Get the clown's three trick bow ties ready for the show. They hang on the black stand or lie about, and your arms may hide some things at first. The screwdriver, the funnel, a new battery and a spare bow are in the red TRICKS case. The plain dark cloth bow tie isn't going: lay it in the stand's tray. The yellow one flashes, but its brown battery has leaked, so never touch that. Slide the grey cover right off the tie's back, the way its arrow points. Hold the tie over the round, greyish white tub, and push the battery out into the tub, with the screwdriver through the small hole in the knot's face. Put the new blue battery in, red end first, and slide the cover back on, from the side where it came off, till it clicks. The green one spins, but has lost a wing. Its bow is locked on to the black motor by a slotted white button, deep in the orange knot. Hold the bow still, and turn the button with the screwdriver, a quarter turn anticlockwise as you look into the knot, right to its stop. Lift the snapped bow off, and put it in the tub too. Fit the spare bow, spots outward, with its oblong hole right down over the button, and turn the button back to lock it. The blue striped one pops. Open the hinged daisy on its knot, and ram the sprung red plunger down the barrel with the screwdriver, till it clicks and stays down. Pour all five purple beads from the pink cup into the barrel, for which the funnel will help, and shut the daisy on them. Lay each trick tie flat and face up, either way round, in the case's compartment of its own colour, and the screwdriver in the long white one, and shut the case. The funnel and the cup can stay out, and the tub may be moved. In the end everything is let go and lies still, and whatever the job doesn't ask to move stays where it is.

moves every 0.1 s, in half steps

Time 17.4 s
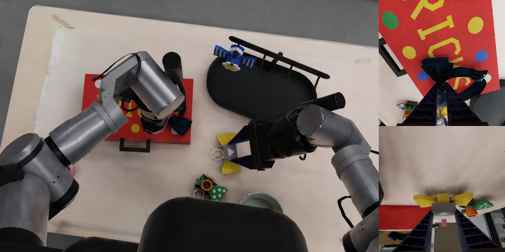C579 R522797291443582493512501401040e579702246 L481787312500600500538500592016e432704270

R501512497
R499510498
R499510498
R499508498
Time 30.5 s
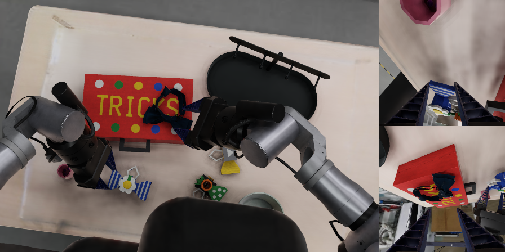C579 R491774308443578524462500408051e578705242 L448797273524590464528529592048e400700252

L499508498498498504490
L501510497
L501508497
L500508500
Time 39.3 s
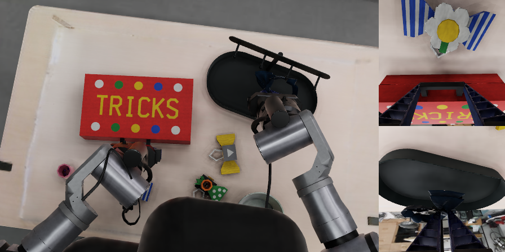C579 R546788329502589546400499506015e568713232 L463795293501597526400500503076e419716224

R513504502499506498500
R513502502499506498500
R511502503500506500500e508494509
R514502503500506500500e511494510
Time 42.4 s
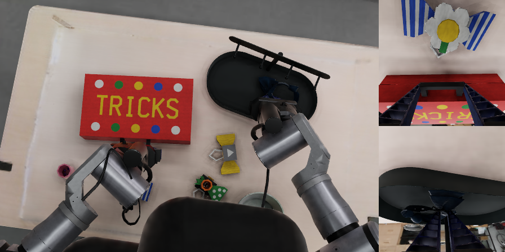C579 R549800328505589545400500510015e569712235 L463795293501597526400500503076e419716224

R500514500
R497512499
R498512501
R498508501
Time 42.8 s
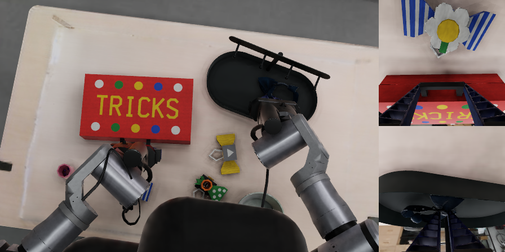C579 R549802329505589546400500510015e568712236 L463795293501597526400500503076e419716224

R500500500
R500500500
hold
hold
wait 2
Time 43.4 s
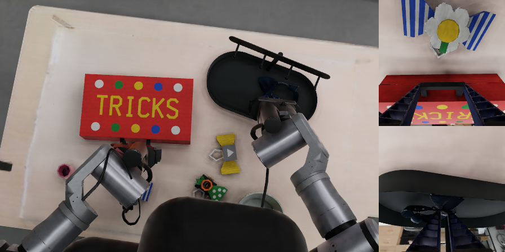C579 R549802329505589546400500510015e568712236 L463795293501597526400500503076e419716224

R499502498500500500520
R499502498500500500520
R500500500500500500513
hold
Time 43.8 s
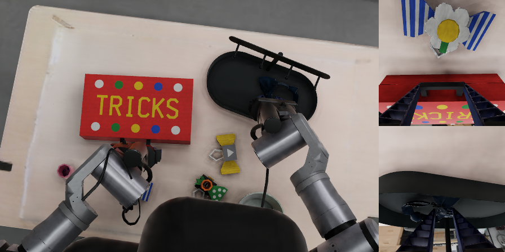C579 R549802329505589545400500510033e568712236 L463795293501597526400500503076e419716224

hold
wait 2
R498456489 L500464507503500501500
R496414479 L500428516504500500500
R493436488 L502418529506502499500
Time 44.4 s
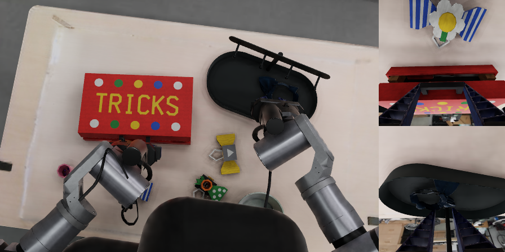C579 R549794326506589545401501510033e572712233 L463789294501596526400500503076e418716224

R493478500 L500426535506502499500
L500444531
L501446537507500500500e509502523
L501440544507500500500
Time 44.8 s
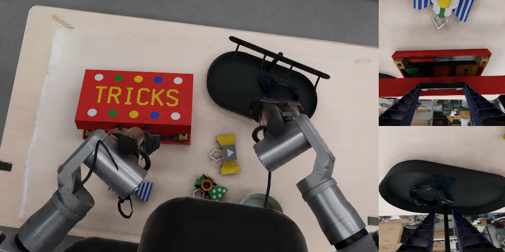C579 R548791326505589546400500510033e572712232 L463775300501596529400500504076e418716229

L500448542
L501452548506500499500
L501450556
L501454551507500500500
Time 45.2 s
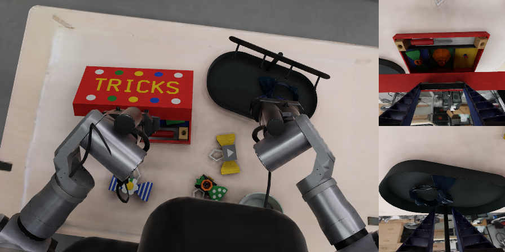C579 R548791326505589546400500510033e572712232 L463766309501595532400500504076e420716237

L502460553507498500500
L500464558
L502466557504500500500
L500472558504500500500
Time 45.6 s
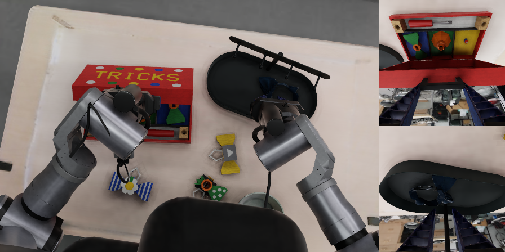C579 R548791326505589546400500510033e572712232 L464759320501594535400500504076e422714246

L502474564504500500500e500482554
L500478558e499480548
L502484560504500500500
L502488569504500500500
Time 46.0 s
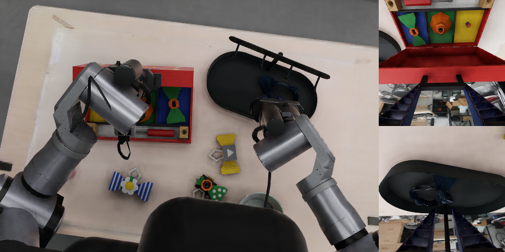C579 R548791326505589546400500510033e572712232 L464755332501593537400500504076e424711255

L500490558504500500500
L499498557
L501502563504500500500
L500502558
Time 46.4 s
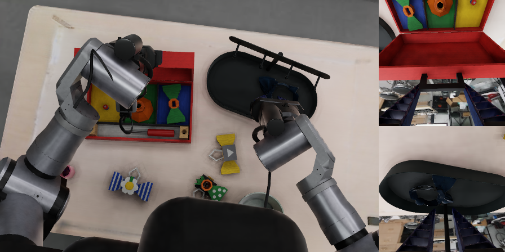C579 R548791326505589546400500510033e572712232 L465755344502592540400500504076e426708262

L498502532
L498504524503500501500
L499506529
L499508529
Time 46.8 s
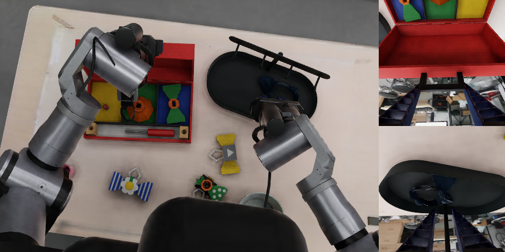C579 R548791326505589546400500510033e572712232 L465756350502591541400500504076e428706265

L499508522
L498506515
L498504513
L498504513
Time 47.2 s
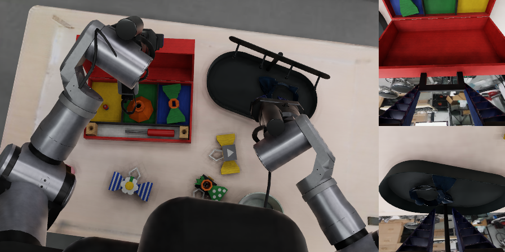C579 R548791326505589546400500510033e572712232 L465756353501591542400500504076e429705267

L497504511
L499504510502498499500
L499504510
L498504508
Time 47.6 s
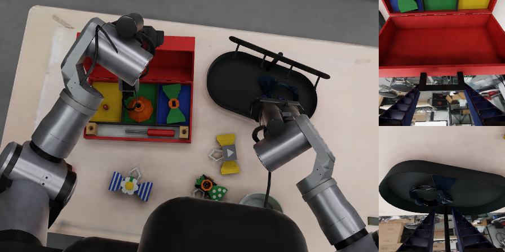C579 R548791326505589546400500510033e572712232 L465757355502591542400500504076e430704268

L498502504e493494507
Le491494505
hold
hold
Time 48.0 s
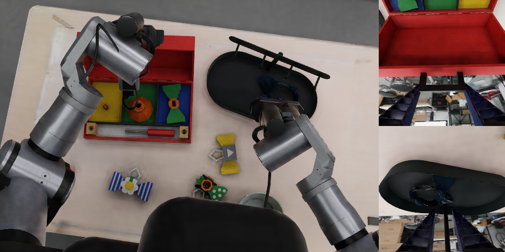C579 R548791326505589546400500510033e572712232 L465757356502591542400500503076e429704269

hold
L500500500500500500517
L500500500500500500517
L500500500500500500511
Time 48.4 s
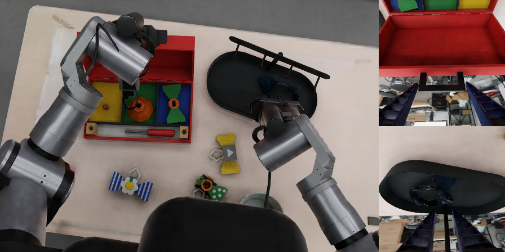C579 R548791326505589546400500510033e572712232 L465757356502591542400500503091e429704269

hold
hold
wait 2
L499468491
L498434482501502502500
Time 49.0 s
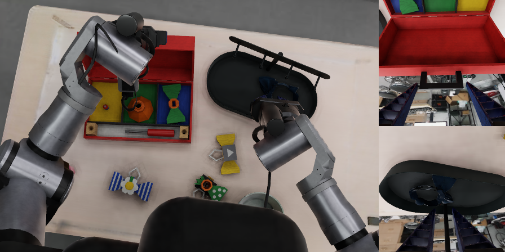C579 R548791326505589546400500510033e572712232 L465754354501591541400500503092e428704268

L497458464504506500500
L497500445503506498500
L492528430502506499500
L497524434504506500500
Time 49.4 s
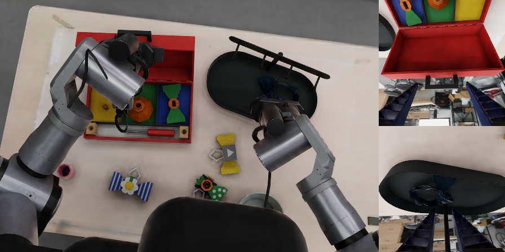C579 R548791326505589546400500510033e572712232 L464753343504590544400500507092e422707261

L493526431503506501500
L495526430503506501500
L496516458e492518453
L499516456502504499500e496518451
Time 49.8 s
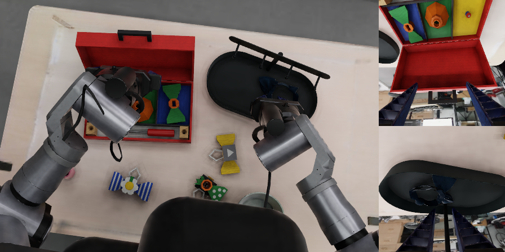C579 R548791326505589546400500510033e572712232 L463757332505589545401500511092e418712249

L499520444503504498500
L495528430502506499500
L496516455
L494516456501504502495
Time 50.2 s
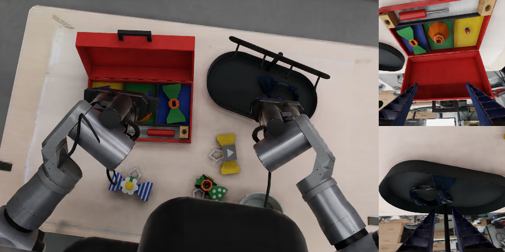C579 R548791326505589546400500510033e572712232 L462761321507589546401500514091e415714238

L496520444503506501495
L496530428502506499490e488504416
L497516457502504499490e500504442
L498516454502502499490
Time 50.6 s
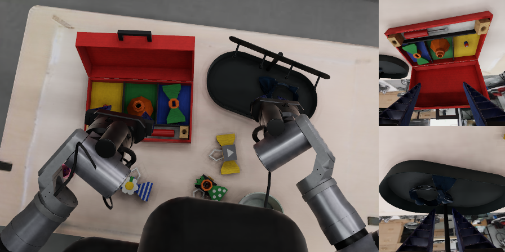C579 R548791326505589546400500510033e572712232 L461766311508588547402500517079e412714226

L497518445504504500490
L496530425500506500490
L496518455500504500490
L496516455500504500491
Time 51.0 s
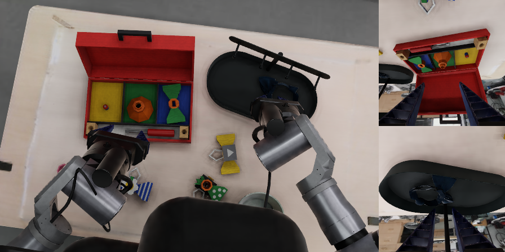C579 R548791326505589546400500510033e572712232 L461770300510587548402500520065e409711214

L494518445504506500494
L495530426e497474415
L497520453e508486444
L499516456499504498500
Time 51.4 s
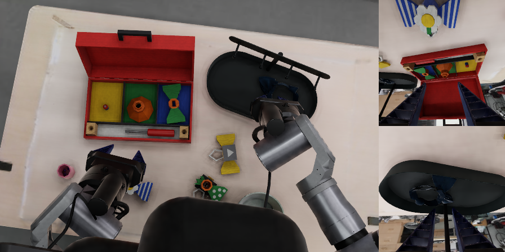C579 R548791326505589546400500510033e572712232 L460774290511587548403500523061e408708204

L495518447504506500500
L493526431501506502500e500466432
L498520450
L496516463500502500500
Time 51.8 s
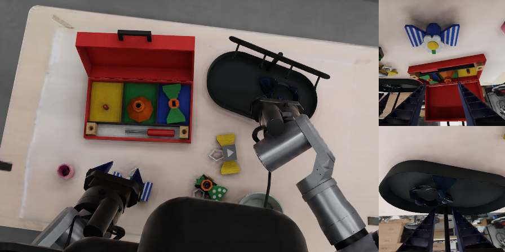C579 R548791326505589546400500510033e572712232 L459778279513586550404499527061e408702193

L496514467
L496516463500502500500
L497510472
L497510476
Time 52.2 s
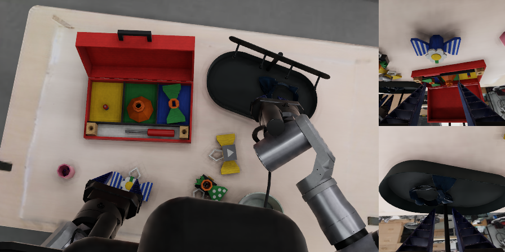C579 R548791326505589546400500510033e572712232 L459780274514585550404500528061e408699188

L498506482500502500500
L499506487
L497506488
L497504488e508492483
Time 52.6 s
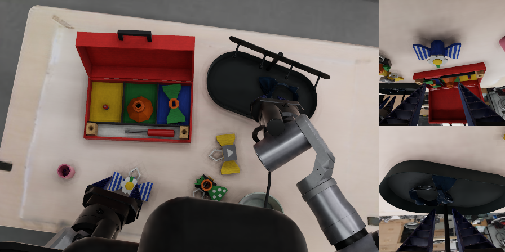C579 R548791326505589546400500510033e572712232 L458781271515585550404500529061e408697186

L500504488500502500500
L499504491
L496504493
L495502496
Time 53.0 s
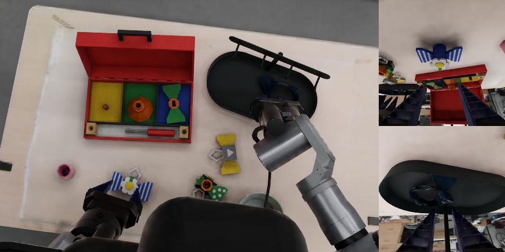C579 R548791326505589546400500510033e572712232 L459782269516585550404500530061e408696185

hold
hold
hold
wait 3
L505518501
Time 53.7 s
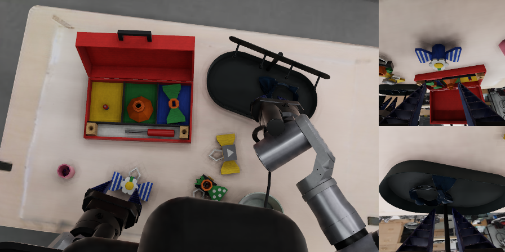C579 R548791326505589546400500510033e572712232 L458783269515585550404500530061e409696184

L508534502502498499500
L510530501
L506524499
L507522503
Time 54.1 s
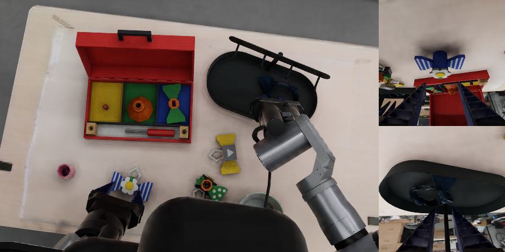C579 R548791326505589546400500510033e572712232 L459788269515585551404500529061e411698185

L505520504
L505512504
L502510503
L503510505
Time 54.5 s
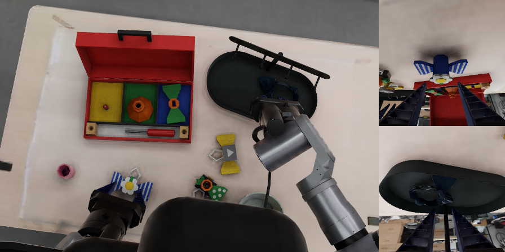C579 R548791326505589546400500510033e572712232 L460791269515585551404500529061e413700185

L502510503
L503510505e513506499
L503510505
L502510503
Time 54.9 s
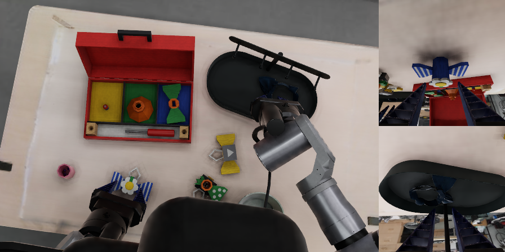C579 R548791326505589546400500510033e572712232 L460793270515585551404500529061e414701186

L501506502
hold
L504500502500500500495
L504500502500500500495
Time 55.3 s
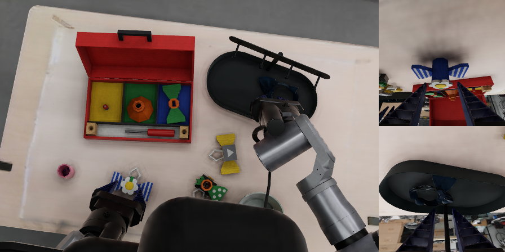C579 R548791326505589546400500510033e572712232 L460794270515585551404500529058e414701186

L503500501500500500490
L502500499500500500490
L502500499500500500490
L502500499500500500490
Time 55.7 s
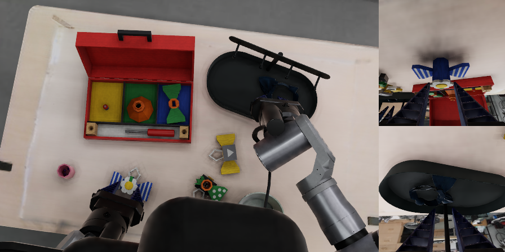C579 R548791326505589546400500510033e572712232 L460794270515585551404500529045e415701186

L502500499500500500490
L502500499500500500490
L502500499500500500495
L500500500500500500495
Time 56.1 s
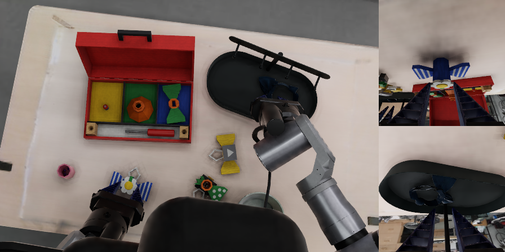C579 R548791326505589546400500510033e572712232 L460794270515585551404500529044e415701186

L500500500500500500495
L500500500500500500505
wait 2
L500498500483500503500
L500494500467500508500
L500490504465502512500
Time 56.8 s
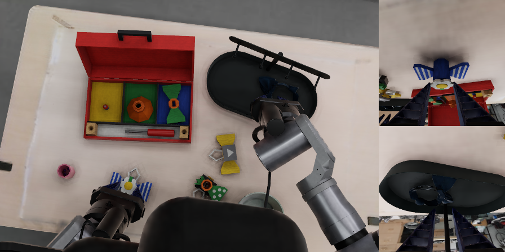C579 R548791326505589546400500510033e572712232 L460793270511592538404500528044e413705193

L500490504465502512500
L501490506464500510500
L502490508464500510500e531542570
L502492508466500509500e537538576
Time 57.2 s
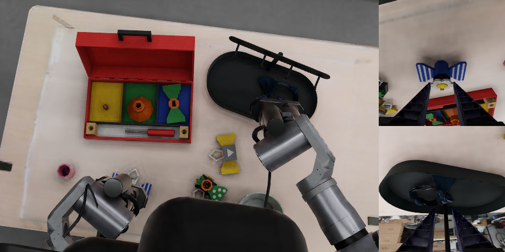C579 R548791326505589546400500510033e572712232 L459792269504599514404500529044e415712206

L504492510466500509500
L499492510465500512500
L500492512465500512500
L502494511464500510500e524508605
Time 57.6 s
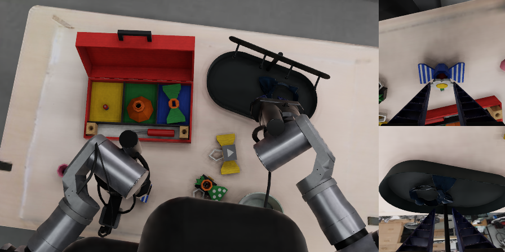C579 R548791326505589546400500510033e572712232 L460791270496599485404501528044e424717226

L502494511462500511500e520498610
L496494512463502513500
L496496509463500513500
L496496509463500513500
